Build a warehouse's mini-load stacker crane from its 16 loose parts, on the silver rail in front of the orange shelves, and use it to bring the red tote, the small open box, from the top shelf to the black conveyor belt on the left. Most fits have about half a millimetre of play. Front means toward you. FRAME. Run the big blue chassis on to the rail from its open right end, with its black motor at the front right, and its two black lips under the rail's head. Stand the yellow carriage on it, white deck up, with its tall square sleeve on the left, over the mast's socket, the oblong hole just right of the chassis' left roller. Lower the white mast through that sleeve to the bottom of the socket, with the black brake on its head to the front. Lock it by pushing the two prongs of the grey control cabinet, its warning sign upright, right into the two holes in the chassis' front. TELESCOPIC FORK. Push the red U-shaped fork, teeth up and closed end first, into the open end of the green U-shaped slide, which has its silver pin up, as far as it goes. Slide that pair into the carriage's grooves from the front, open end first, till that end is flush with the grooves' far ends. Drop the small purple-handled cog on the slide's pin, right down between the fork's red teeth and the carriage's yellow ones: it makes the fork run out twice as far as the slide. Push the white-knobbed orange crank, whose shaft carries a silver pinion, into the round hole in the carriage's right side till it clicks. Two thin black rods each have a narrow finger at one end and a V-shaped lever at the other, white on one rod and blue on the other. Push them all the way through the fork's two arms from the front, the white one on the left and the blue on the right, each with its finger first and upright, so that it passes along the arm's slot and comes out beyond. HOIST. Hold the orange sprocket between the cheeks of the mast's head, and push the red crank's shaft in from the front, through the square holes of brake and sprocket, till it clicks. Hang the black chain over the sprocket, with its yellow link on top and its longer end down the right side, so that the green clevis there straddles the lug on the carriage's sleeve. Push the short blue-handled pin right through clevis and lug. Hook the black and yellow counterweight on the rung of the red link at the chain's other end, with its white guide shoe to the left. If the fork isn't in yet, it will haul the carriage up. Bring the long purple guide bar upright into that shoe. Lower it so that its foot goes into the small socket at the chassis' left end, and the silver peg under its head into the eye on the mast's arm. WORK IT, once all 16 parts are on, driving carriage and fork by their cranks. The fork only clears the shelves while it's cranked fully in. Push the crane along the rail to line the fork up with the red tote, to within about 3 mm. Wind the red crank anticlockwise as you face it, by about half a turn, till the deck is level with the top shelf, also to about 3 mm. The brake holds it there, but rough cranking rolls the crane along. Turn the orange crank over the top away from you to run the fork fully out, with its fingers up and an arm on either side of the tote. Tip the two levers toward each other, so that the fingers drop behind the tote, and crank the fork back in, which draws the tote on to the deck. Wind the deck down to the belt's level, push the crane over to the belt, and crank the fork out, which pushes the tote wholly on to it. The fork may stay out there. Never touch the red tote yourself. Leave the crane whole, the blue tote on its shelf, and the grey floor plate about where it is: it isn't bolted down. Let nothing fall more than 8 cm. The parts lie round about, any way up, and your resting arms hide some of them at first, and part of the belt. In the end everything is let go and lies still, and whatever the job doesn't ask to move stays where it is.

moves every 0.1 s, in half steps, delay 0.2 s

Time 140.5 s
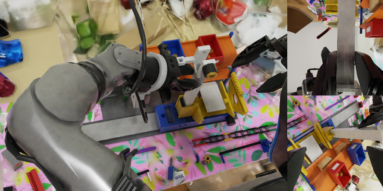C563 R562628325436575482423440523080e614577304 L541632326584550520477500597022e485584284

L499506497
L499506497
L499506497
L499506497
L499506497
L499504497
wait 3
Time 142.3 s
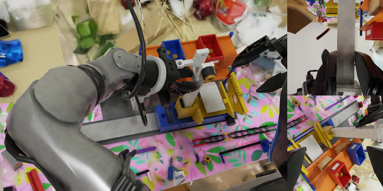C563 R562628325436575482423440523080e614577304 L541634325584550521476500597022e485585284

L499512502
L498510499
L500512500
L499512502
L499512502
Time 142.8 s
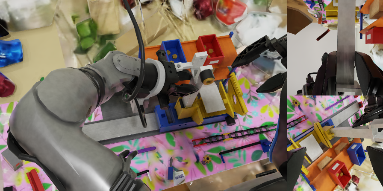C563 R562628325436575482423440523080e614577304 L541636325584550521476500597022e485586285

L499512502
L500510500
L500510500
L500514500
L499512502
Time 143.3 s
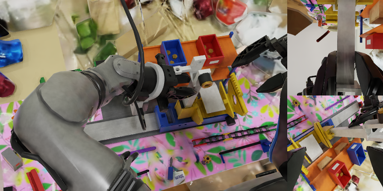C563 R562628325436575482423440523080e614577304 L541639325584550521476500597022e486588286

L499510502e508502507
L499512502e508502507
L497508501
L497504503
L497504501
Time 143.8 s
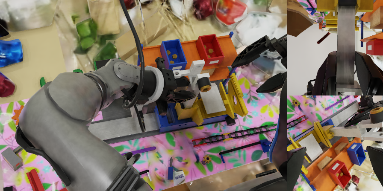C563 R562628325436575482423440523080e614577304 L541642325584551520477499597022e487590287

L499506502
L499506502
L499506502
L499506502
L499506502
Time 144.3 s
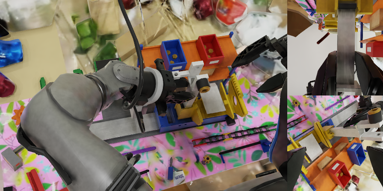C563 R562628325436575482423440523080e614577304 L541643325584551521476500597022e487590287

L499508502
L497514501
L498518499
L500500500500500500490
L500500500500500500490
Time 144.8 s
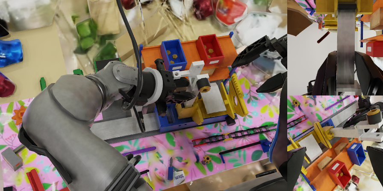C563 R562628325436575482423440523080e614577304 L541643325585548521477498597022e487591287

hold
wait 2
L500500500
L500496500
L496494499
L494492498497498501490
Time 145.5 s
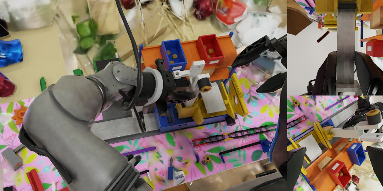C563 R562628325436575482423440523080e614577304 L542643325585548521477498597022e487591287

L494488500
L494488500
L496494501
L498498499
L500502500
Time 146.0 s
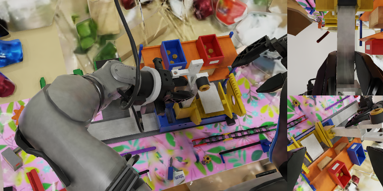C563 R562628325436575482423440523080e614577304 L540642325584549521476499597022e486590286

L500504500
L500504500
hold
hold
hold
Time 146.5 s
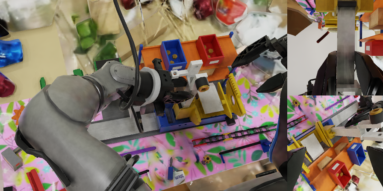C563 R562628325436575482423440523080e614577304 L540642325584549521476499597022e486591286

L499496502501498498490
L499494502
L499492502
L501488503499498496490
L501492503
